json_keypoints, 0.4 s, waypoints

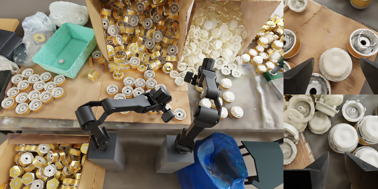R 366 -335 86, 42 -22 -88, -40 -92 4, 24. L 211 -125 87, 36 -54 -76, -83 -55 -1, 68. Camera -196 4 940, 48 1 -88, 4 -100 1
{"right": {"points": [315.3, -308.2, 192.0, 374.8, -314.6, 85.7, 357.2, -354.6, 87.2]}, "left": {"points": [167.4, -60.7, 178.0, 174.3, -149.4, 86.2, 247.9, -100.8, 87.2]}}

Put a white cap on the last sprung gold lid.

{"right": {"points": [311.0, -220.2, 187.3, 381.4, -216.0, 88.0, 373.1, -257.1, 89.2]}, "left": {"points": [167.4, -60.8, 179.0, 173.8, -149.7, 87.1, 248.3, -100.6, 88.1]}}
